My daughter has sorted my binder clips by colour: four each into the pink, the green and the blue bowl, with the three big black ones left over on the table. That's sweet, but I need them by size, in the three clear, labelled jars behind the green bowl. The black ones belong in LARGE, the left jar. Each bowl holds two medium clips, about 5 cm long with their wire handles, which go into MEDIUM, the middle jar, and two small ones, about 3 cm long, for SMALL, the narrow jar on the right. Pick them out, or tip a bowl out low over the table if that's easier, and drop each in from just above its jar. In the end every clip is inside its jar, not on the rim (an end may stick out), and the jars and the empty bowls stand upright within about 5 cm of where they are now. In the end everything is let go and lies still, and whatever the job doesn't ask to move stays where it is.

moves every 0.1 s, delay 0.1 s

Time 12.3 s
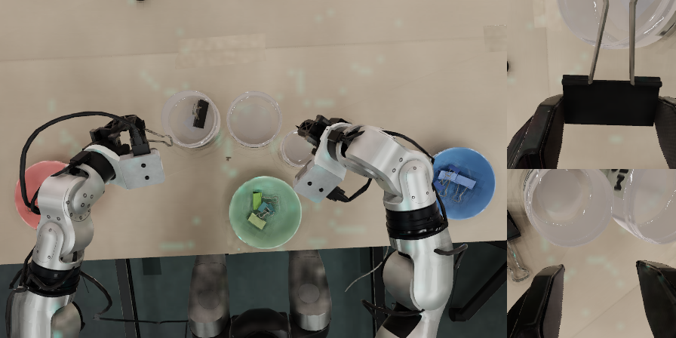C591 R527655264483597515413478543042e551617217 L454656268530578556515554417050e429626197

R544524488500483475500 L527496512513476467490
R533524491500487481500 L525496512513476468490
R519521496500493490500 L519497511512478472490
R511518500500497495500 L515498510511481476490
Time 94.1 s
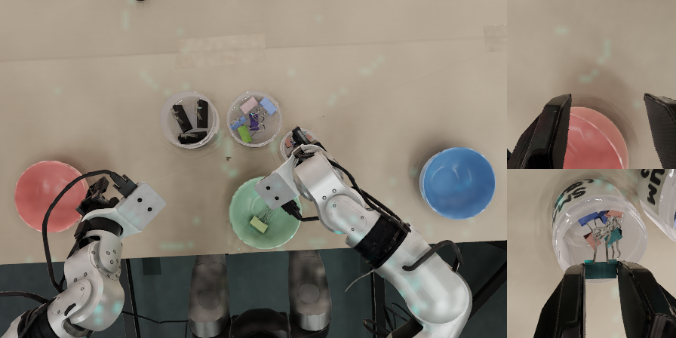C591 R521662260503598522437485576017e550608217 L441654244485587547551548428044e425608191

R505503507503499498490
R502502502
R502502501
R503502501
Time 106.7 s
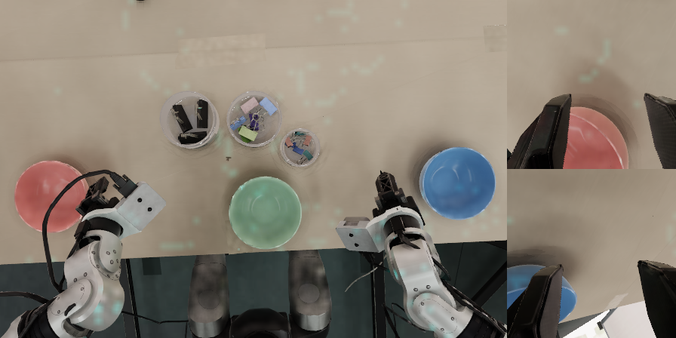C591 R554655244512587547454463580044e576603189 L441654244485587547551548428044e425608191

hold
hold
hold
hold
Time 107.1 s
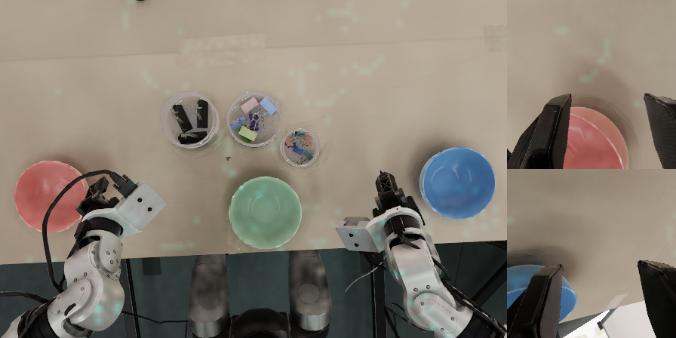C591 R554655244512587547454463580044e576603189 L441654244485587547551548428044e425608191

done
